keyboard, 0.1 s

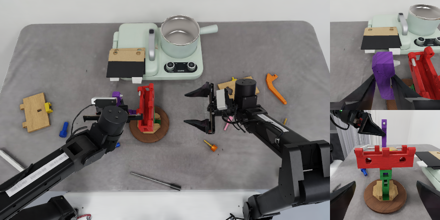R 79 710 333, -99 15 5, 5 1 100, 90. L -145 673 334, 3 50 87, 100 -4 -1, 20. Camera 873, 0 91 42, 100 0 0

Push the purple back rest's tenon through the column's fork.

L> d4 x5
